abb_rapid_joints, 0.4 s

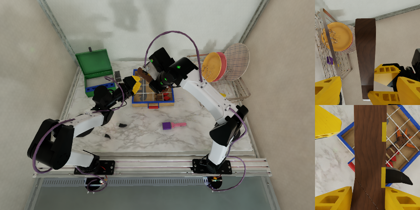R joints 45 105 116 -70 5 -10, 335 -15 281, 44 28 -85, 74 -65 17, 34. L joints -20 83 36 56 31 -81, 352 78 278, 60 -79 13, -26 -4 96, 59. Camera -116 -2 854, 51 -2 -86, -1 -100 2
T_ROB_R: MoveAbsJ [45.2,105.2,116.1,-69.6,5.1,-10.3], vmax, fine, tool0;
T_ROB_R: g_MoveTo 33.6;
T_ROB_L: MoveAbsJ [-19.9,83.3,35.7,55.8,31.3,-80.8], vmax, fine, tool0;
T_ROB_L: g_MoveTo 59.2;

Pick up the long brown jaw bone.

T_ROB_R: MoveAbsJ [45.2,105.2,116.1,-69.5,5.1,-10.3], vmax, fine, tool0;
T_ROB_R: g_MoveTo 0.0;
T_ROB_L: MoveAbsJ [-23.5,87.1,39.1,55.5,27.8,-82.2], vmax, fine, tool0;
T_ROB_L: g_MoveTo 60.2;
